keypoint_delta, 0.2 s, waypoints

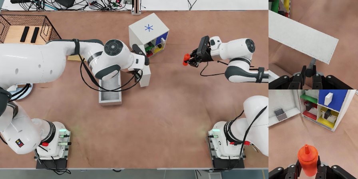R 338 901 537, -59 77 26, 38 -3 92, 34. L 5 838 410, 24 96 17, 57 -1 -82, 17. Camera 1044, 0 94 34, 100 0 0

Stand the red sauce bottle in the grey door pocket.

R458497505500494508468496447 L500500500490500514510500486
